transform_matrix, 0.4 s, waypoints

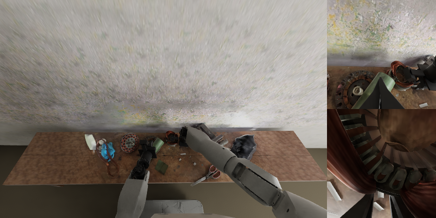R 536 -95 12, 0 0 -100, 99 -12 0, 23. L 474 132 199, 91 -21 -35, -13 -96 24, 0. Base. Camera 161 60 968, 60 0 -80, 0 -100 0
right matrix: 0.123 0.992 0.000 0.536 0.992 -0.123 0.001 -0.095 0.001 0.000 -1.000 0.012; gripper: 0.023
left matrix: 0.387 -0.133 0.912 0.474 0.170 -0.962 -0.212 0.132 0.906 0.237 -0.350 0.199; gripper: 0.000
base: 0.000 0.000 0.000

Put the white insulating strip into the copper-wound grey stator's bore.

right matrix: 0.123 0.992 -0.003 0.534 0.992 -0.123 0.000 -0.094 0.000 -0.003 -1.000 0.012; gripper: 0.015
left matrix: 0.388 -0.132 0.912 0.474 0.170 -0.963 -0.211 0.132 0.906 0.237 -0.351 0.199
